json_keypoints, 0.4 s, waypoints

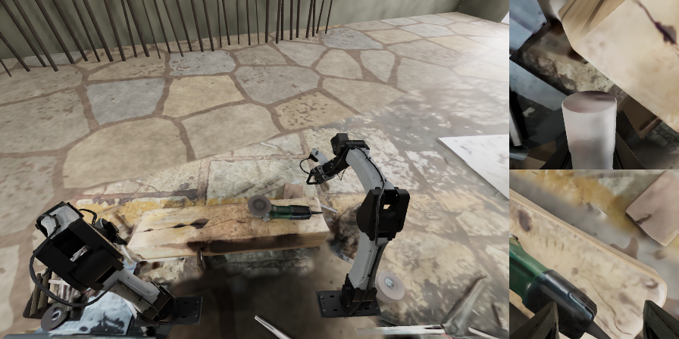R 431 -245 302, 16 43 -89, 53 -79 -29, 54. L 200 508 229, 7 -30 -95, 73 -63 25, 21. Camera -102 43 1002, 65 -4 -76, -4 -100 2
{"right": {"points": [412.2, -297.3, 408.1, 411.5, -216.0, 312.4, 450.9, -274.9, 290.7]}, "left": {"points": [191.8, 543.9, 343.5, 214.7, 494.5, 234.5, 184.7, 520.6, 224.1]}}

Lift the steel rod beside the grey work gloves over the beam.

{"right": {"points": [439.3, -347.4, 354.1, 417.6, -276.7, 252.4, 460.0, -334.9, 230.7]}, "left": {"points": [179.6, 604.7, 326.4, 190.7, 572.8, 210.8, 174.3, 583.8, 207.9]}}
